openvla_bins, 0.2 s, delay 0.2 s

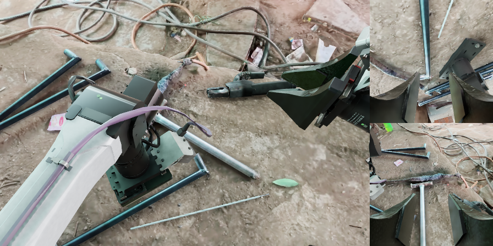R 165 -65 451, -80 -52 28, 60 -68 42, 47. L -111 138 539, 10 57 82, 46 70 -54, 43. Camera 696, 0 -39 -92

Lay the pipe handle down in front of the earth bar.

128 128 128 128 128 128 140 128 128 128 128 128 128 129
